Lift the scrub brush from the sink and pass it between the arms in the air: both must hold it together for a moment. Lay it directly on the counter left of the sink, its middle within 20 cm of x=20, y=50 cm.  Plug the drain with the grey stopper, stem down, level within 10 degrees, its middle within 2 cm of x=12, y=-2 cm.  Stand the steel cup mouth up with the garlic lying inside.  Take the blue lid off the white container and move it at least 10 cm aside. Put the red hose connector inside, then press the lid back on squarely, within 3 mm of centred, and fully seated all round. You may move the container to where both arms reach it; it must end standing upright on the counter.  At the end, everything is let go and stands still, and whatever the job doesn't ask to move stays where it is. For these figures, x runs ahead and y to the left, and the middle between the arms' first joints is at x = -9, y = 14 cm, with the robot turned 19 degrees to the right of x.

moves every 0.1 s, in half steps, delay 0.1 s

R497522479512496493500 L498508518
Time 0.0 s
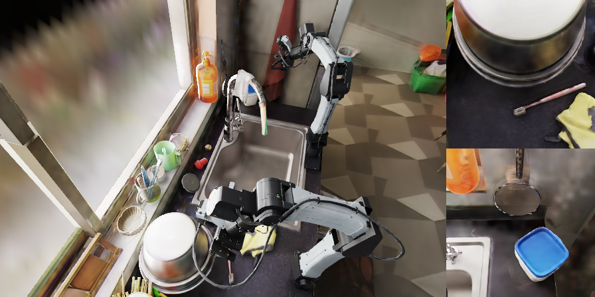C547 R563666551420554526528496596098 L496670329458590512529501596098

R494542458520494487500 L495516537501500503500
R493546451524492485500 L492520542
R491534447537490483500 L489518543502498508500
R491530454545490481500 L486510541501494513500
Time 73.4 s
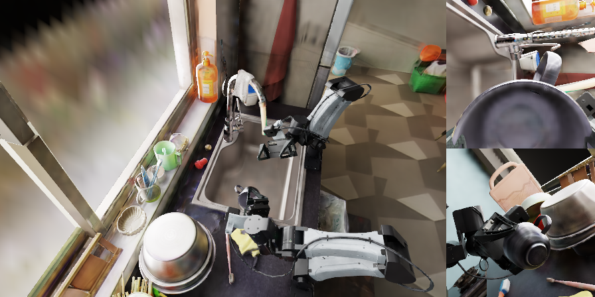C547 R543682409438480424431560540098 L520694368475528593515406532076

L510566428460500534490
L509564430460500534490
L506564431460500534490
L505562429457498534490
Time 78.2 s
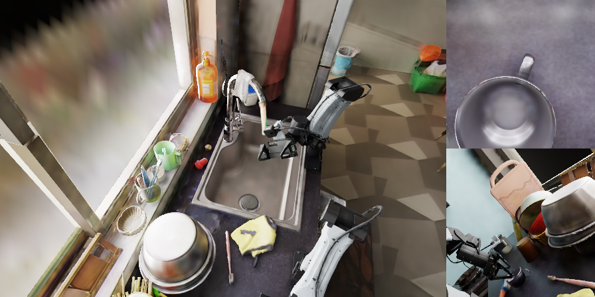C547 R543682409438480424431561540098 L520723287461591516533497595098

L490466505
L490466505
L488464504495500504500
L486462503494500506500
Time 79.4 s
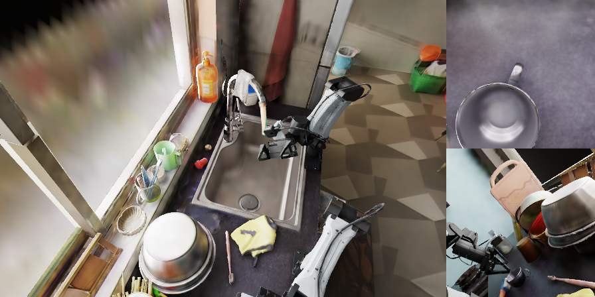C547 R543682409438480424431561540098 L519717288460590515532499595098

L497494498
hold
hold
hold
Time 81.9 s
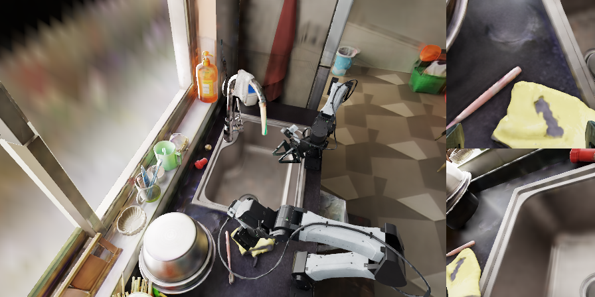C547 R555706432409536481501551586098 L514708359462582542560487579056

R504520579522532481500 L453508577504490519489
R502520587523530479500 L451506580505490522494
R499518592524528477500 L452504579505492522500
R499518594525522476500 L453502581507492523500
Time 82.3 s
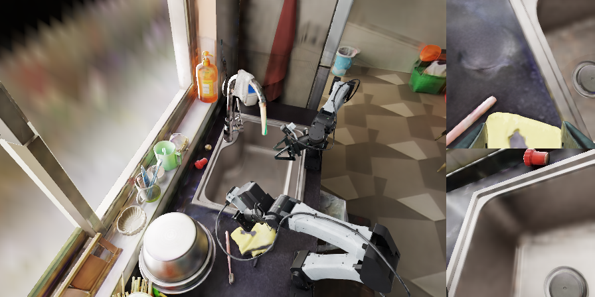C547 R555709443410544497518543588098 L512710371460581543562489578048

R500518590524516473500 L451500585507492523500
R501516584524510473500 L451494588508494524500
R501516577524506473500 L449486591512494526500
R500514574524502473500 L448478597513496527500
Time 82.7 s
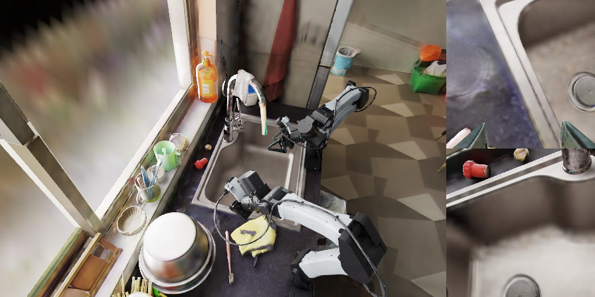C547 R554713461419555518539529588098 L510714385457579544564492576048

R498510570523502475500 L448476597513496527500
R496508569522502476500 L449480598513496527500
R493506567522502481500 L453482596513496525500
R491502570520506484500 L454484594513498525500
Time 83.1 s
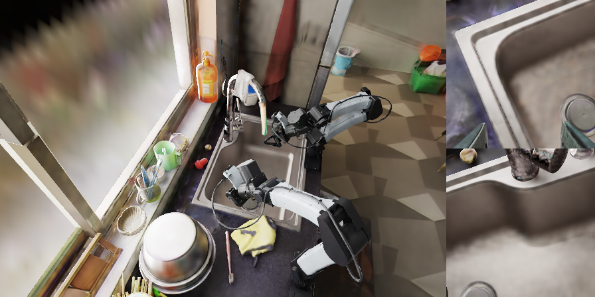C547 R554717474428563530549515586098 L507714397454575547566495574048

R485496571519508493500 L454486594512498522500
R483494575517510499500 L455490592512496522500
R480494580518512505500 L459494595512496519500
R484496554514506504500 L466492568510496518500
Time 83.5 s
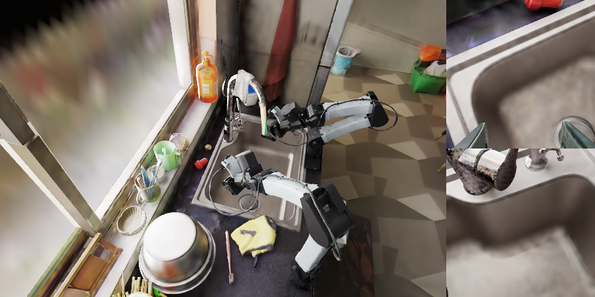C547 R553718488435562544560507580098 L503716411451572550569496573048

R483498553515508507500 L464494567511496516500
R481494564515512510500 L463496569509496515500
R483496582517520511500 L461502587509496515500
R485492564512514510500 L470502569508496514500
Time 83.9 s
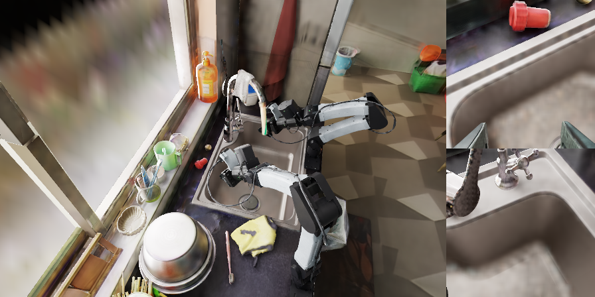C547 R553720498441560554568502573098 L501717422450569552570497572048

R481486564516512512500 L473504565509496513500
R480484573516514515500 L469504568509496513500
R482486588519522515500 L465506585510498514500
R483488567516516512500 L470508566507498512500
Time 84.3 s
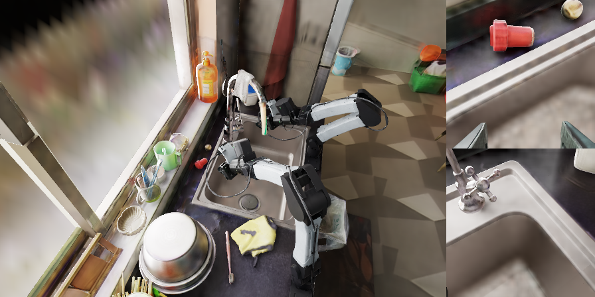C547 R552723511447556563576499564098 L498719434449567554571497570048

R481482566519516515500 L474510564507498512500
R483472579521520518500 L470508569506498513500
R486478596523526517500 L468512584508498514500
R489476576520520513500 L475514565506498513500
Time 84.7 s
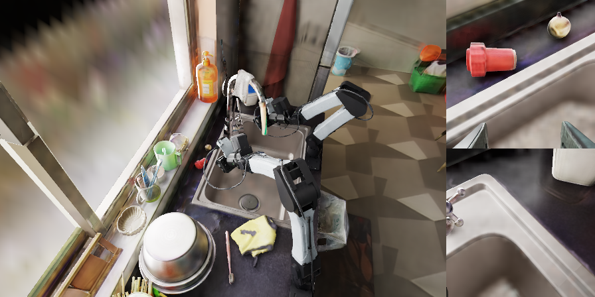C547 R551726520452553570582498557098 L496721443449565556572497569048

R482462581523520517500 L476518563504498512500
R475452591526522519500 L473514565504498512500
R479460600527526517500 L469514578506498513500
R483464582524522515500 L477520559502498511500
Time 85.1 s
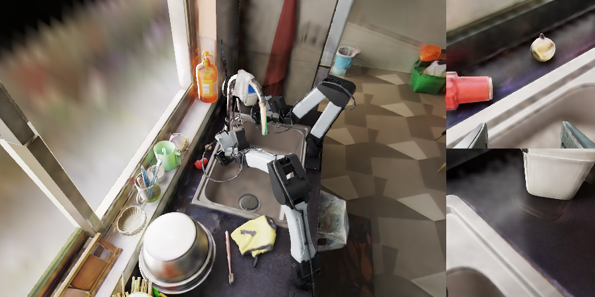C547 R550728533460547579589497546098 L494722456448561559573496568048

R488462571522520514500 L481526545499498509500
R488460564520518513500 L482524536497498508500
R490466560519518512500 L480522535497498508500
R494474551515516510500 L483522530497498508500
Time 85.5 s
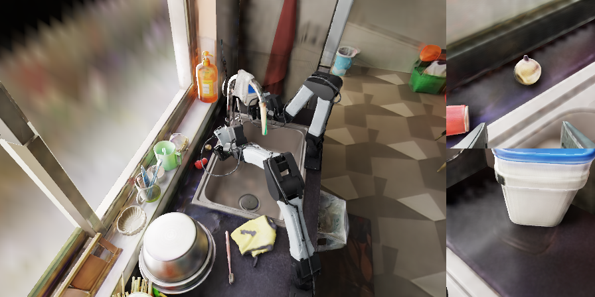C547 R548726540464540584592498540098 L493723462448560560574496568048

R496478543512514508500 L485526524496498510500
R497478538512512508500 L487526520495498508500
R496480536510510506500 L486524517495496508500
R498482532510510504500 L486522517497496508500
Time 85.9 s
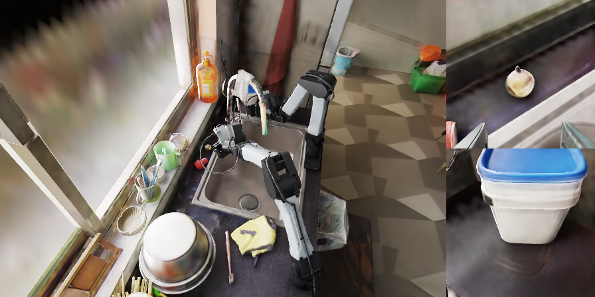C547 R548726545468537587594499535098 L492724466448560561574497567048

R498484532510510504500 L488522516497496508500
R498484529508510505500 L487524513497498508500
R498486525507508504500 L487524509496496507500
R500484519505506503500 L490522505496496507500
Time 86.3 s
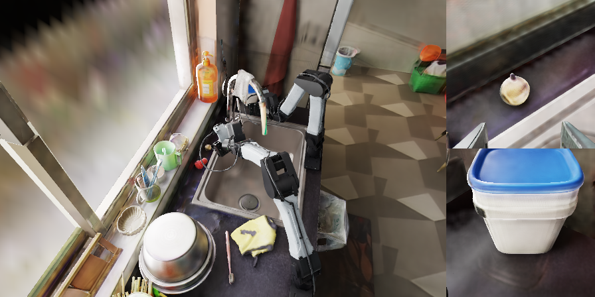C547 R547726547470535589595499532098 L491725467448560561574497567048

R500484514505504503500 L489520502497496508500
R500486512505504503500 L489520502497496508500
R500486512 L489520502497496508500
R500488512 L489520502497496508500
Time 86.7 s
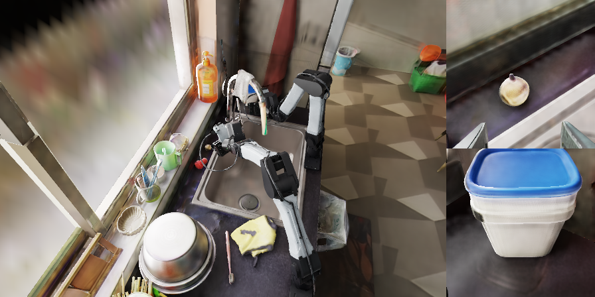C547 R548725548470534589595499532098 L491726467447560560574498568048

R499490509 L491516504498498506500
R500494507 L492504505
R501498503 L494492506
L495486504
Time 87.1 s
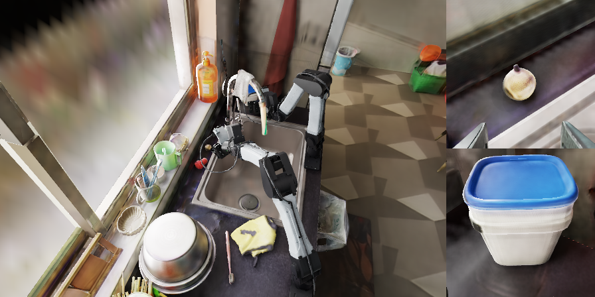C547 R548724549471532590595500530098 L490729467445560558573501568048

L498490503
L499494502
hold
hold
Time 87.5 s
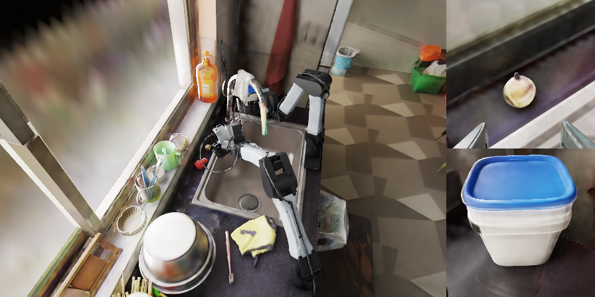C547 R547724549471532590595500530098 L490728468445559559573500568048

hold
R495510516506500502500 L486514510
R490520531515500502500 L474530522
R485528545520502506500 L467546526
R483516549525500509500 L467568522495500497500
R479492548527500513500 L468572513492500495500
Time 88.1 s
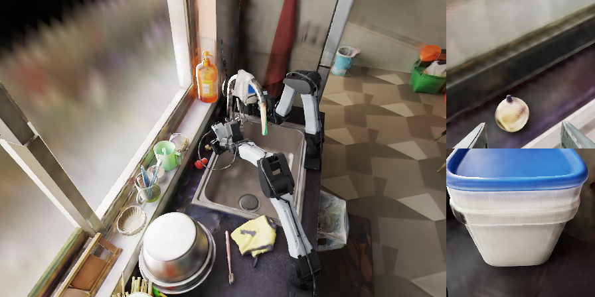C547 R547733555474529592596497528098 L487730474444556561573500568048

R477480547529498514500 L469564511492502495500
R481476530521496511500 L479546503492502495500
R485482524515496507500 L486538500494502494500
R487488520511496505500 L489536498494502494500
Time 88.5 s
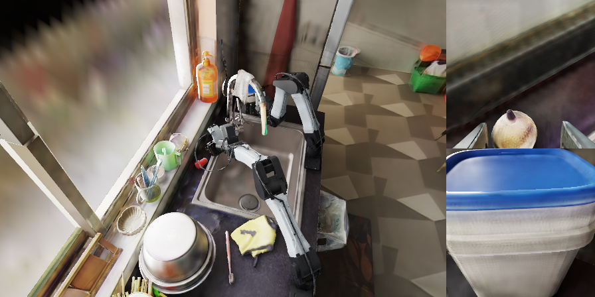C547 R545731562474518595596499527098 L483735477443556561573500568048

R487494520508496503500 L491536499494502494500
R489504517504496500500 L492538495493502493500
R490506512 L493538493490502494500
R490504512 L492536490492502495500
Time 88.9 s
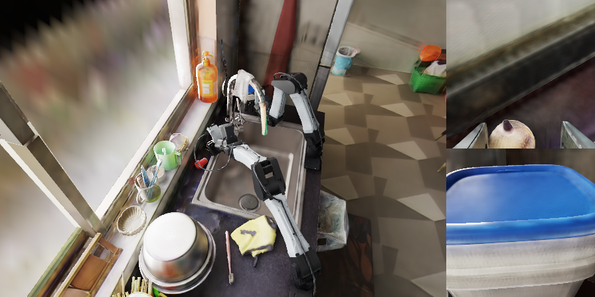C547 R544730565474513596597500526098 L482736478444556561573500568048

R491506511499494497500 L494534491492502495500
R492508505499494497500 L491536492493502493500
R493510500498494496500 L489538495493500493500
R493512496497494498460 L491538492493500493500
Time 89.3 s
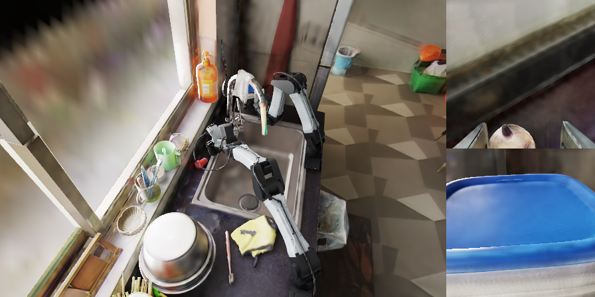C547 R543730567474512596596500526098 L481736480444555561573500568048

R494510494497494498460 L494538487493500493500
R496510495497496498460 L497534486493502493500
R496510495497496498460 L497532486493500493500
R496510495497496498460 L497532486493500493500
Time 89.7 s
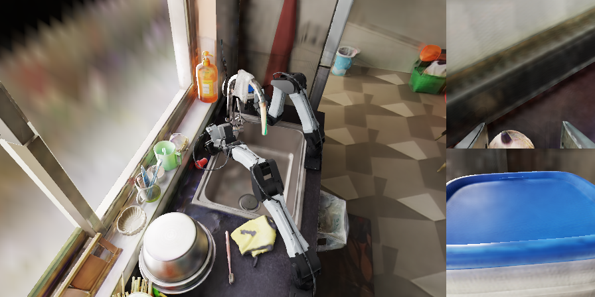C547 R543730567473512596596500527090 L481737480444556561573500568048

R498510496 L497532486492500495460
R498510496 L496530488493500496460
R498508496 L499524490493500496470
R498510496 L501524491495500497470
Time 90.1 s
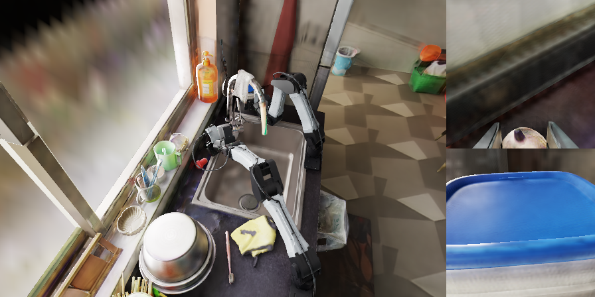C547 R543730567473512595596500527090 L481738479444557561574500568031

R498510496 L500524493495500497470
R498508496 L501524491495500497490
R498508496 L501522491495500497490
R500508496 L500522493495500497490
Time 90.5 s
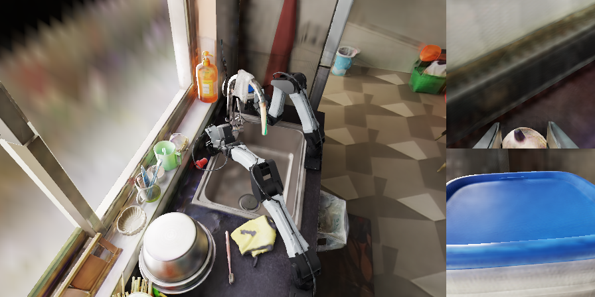C547 R542730567473512595596500528090 L481738479445557561574499568031

R499508497 L501522491495500497490
R502508497 L501522491495500497490
R502508497 L501522491495500497490
R502508497 L501522491494500498490
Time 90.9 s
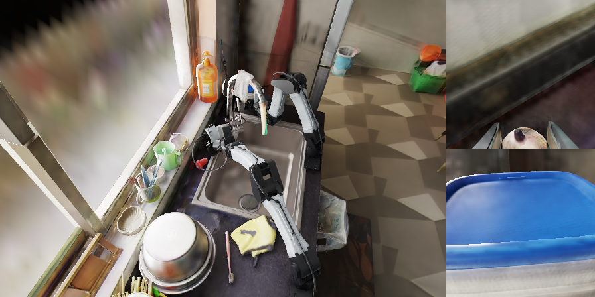C547 R542730567472512595596500528090 L481738479445557561574499567031

R501508498 L501522491494500498490
R501508498 L501522491494498498490
R503508499 L501522491494498498490
R503508499 L501522491494498498490
R501508498 L501522491494498498490
R501508498 L501520491494500498490
R501508498 L501520491494500498490
R503506499 L501520491494500498490
R503506499 L503520492492500497490
R503506499 L501522491492498497490
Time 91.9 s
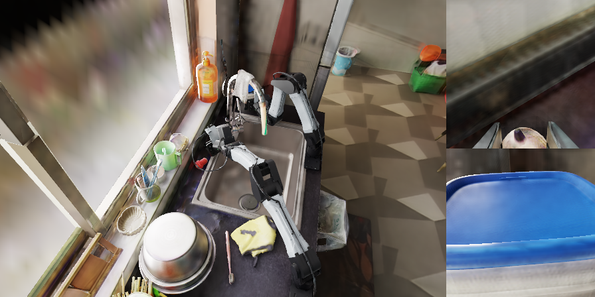C547 R542730567472512595596500528090 L480738479445556562574499567031

R501506498 L503520492492500497490
R501506498 L503520492492500497490
R501504498 L503520492492500497490
L503520492492500497490
L503520492492500497490
L503520492492500497490
L503520492492500497490
L503520492492500497490
R505480489498500499490 L508500484492500497490
R508458479497496498490 L514480478492500497490
R514438456492488497490 L521464466492498497490
R512422444490480501490 L527444461493498496490
R510412435491474506490 L527436453493496496490
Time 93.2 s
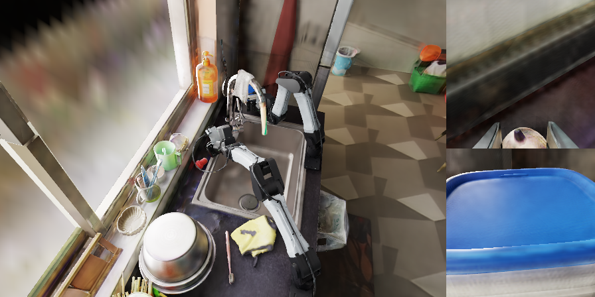C547 R546729560469524592594496533090 L482738476445558560574500567031

R503402436494470513490 L527426451498496496490
R495396445500470519490 L530420457500498496490
R491388447503470521490 L539412454504498493490
R492380450506470525490 L554408456505500492490
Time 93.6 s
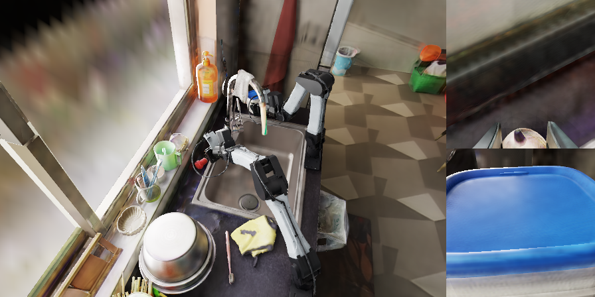C547 R550728545457541580587498548090 L480736464443563553569502572030

R491374454508472524490 L554410456507500493490
R486380451511474524490 L547408459512500493490
R483392444513474517490 L539400461515498495490
R485404438511474512490 L534394462517496496490
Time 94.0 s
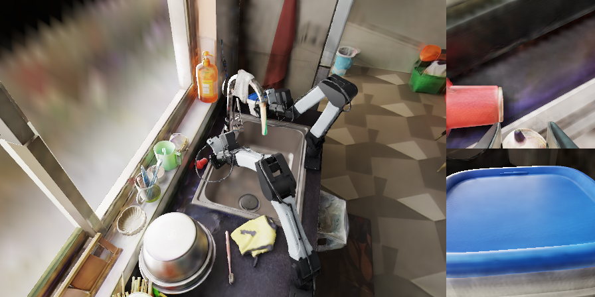C547 R553721532446548569580504560090 L489738449449573545568503573030

R484412435513474509490 L527378469522496500490
R479416432517472506490 L517356477528494504490
R477420462520480510490 L504352500532496509490
R478424460521482508490 L503356499532494509490
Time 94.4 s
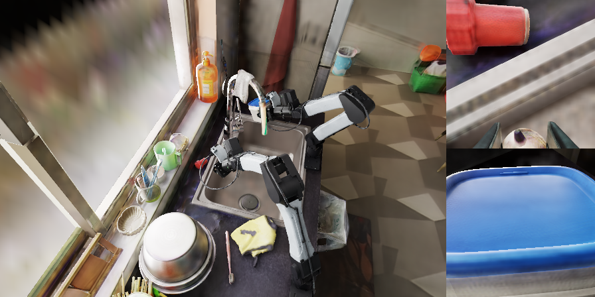C547 R554721519441555559572503570090 L493736440451577541566502575030

R477420483522488514490 L500370512531496510490
R475412468525486513490 L506378494528496508490
R475410461526484514490 L507372485528494508490
R473412445524480511490 L508366472529494507490
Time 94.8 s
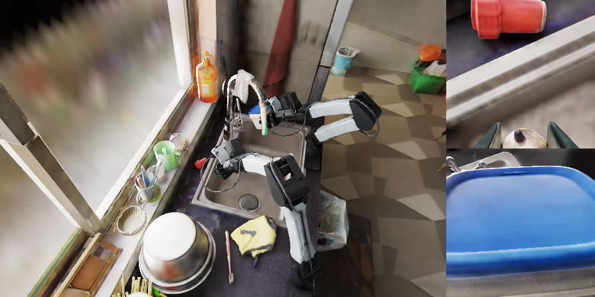C547 R555722507439562549562499578090 L495734432452579539564501577030

R475414468524488515490 L502366489530494509490
R480420468520490513490 L504370490531494508490
R478418464519492515490 L507380485529494507490
R473410450518488516490 L512386470526494504490
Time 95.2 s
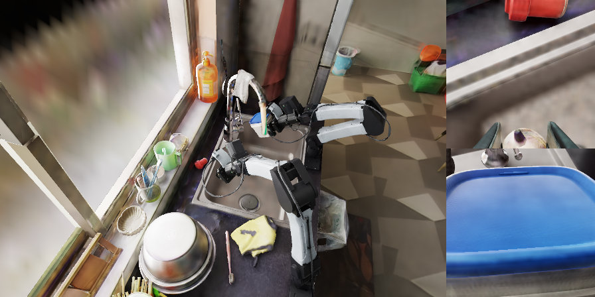C547 R557726494441570540551493586090 L497730424453580537561500579030

R467402470517494525490 L505386484526496507490
R467402474511498531490 L504382486526496507490
R467408467506498535490 L509386482526494507490
R466414450504496535490 L513390468523494505490
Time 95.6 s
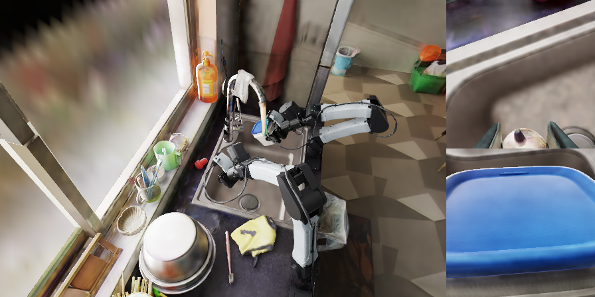C547 R559727486443575535542490590090 L499726417454581536559498581030

R459410464501498539490 L509392482523494508490
R459416464496504543490 L505394482523494508490
R459422460490506546490 L508402477525494506490
R458428440486500548490 L510406462521492504490
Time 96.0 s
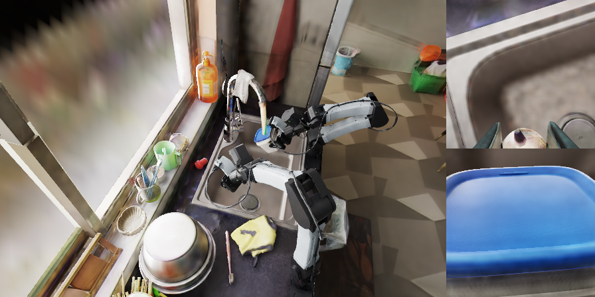C547 R561728473441576525532493595090 L502723407455583532556498583030

R455428455484504547490 L506406475522494507490
R456434453483506546490 L505406477522494507490
R454436442480502546490 L508414469521494504490
R450436426478496550490 L510418454519492503490
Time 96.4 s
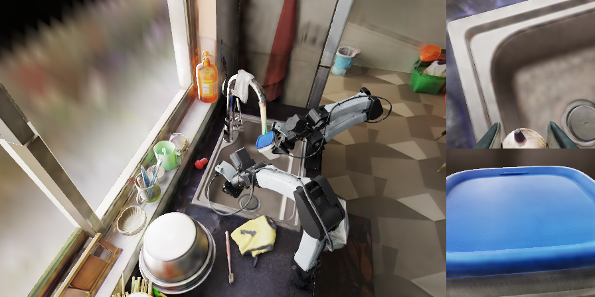C547 R562729465438576518526498597090 L503720400457585530553497585030

R441426417477494554490 L509418449519490503490
R433414415478496557490 L510418452517490504490
R425402409476494560490 L510424452517490504490
R418392405472494563490 L511428450515492502490
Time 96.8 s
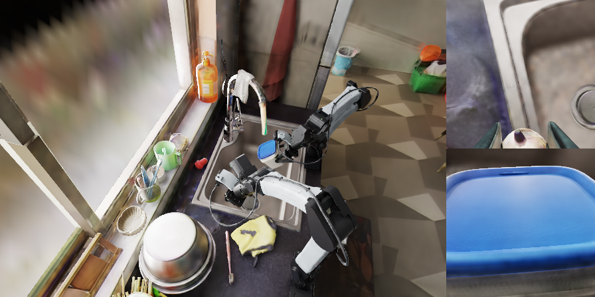C547 R562730452433574506510500600090 L505718386460588525546496589030

R424392430470502559490 L507434471516494505490
R423388423470498559490 L506434473516494505490
R424382411468494558490 L506436468516494505490
R430388420470496554490 L502436478516496508490
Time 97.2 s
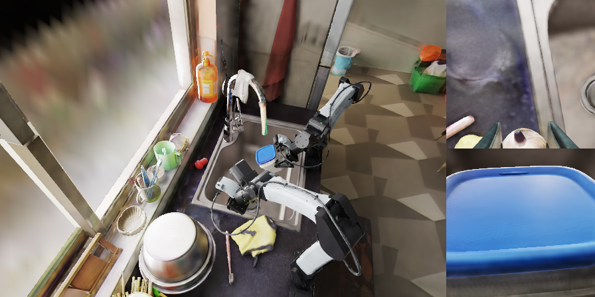C547 R559728444427568500501502600090 L507717377463591520541496591030

R437392439469500549490 L499436494519500512490
R434380429467498552490 L501436491517500511490
R437382436468500551490 L498440496517500511490
R434378413467492552490 L501438477515498510490
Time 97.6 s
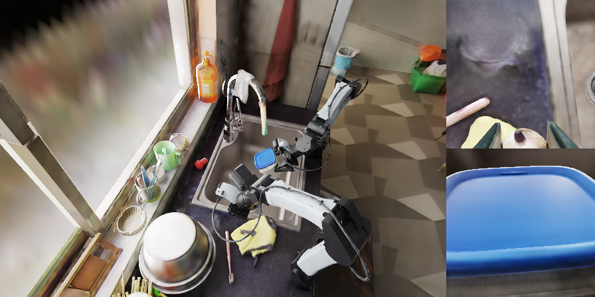C547 R556727438424565495495503600090 L508716372466592519538495592030

R439382428467496548490 L498438492516500512490
R442382439465500547490 L497440501516502515490
R439374425464496548490 L498442492515500514490
R442374430464498548490 L496442495515502514490
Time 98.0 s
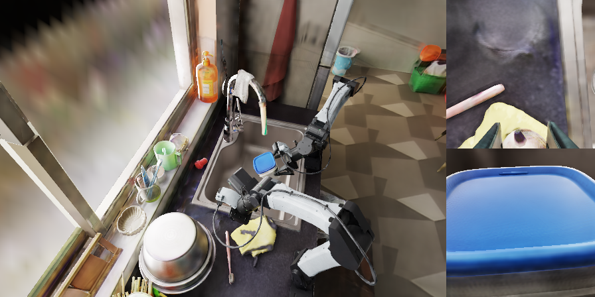C547 R555727434423563491489501599090 L509716368467593517536496593030

R445378437464500546490 L493442500516502515490
R448378451463504543490 L491442513517504518490
R442368427460498548490 L496444495516502515490
R444372431462498545490 L493442496516500515490
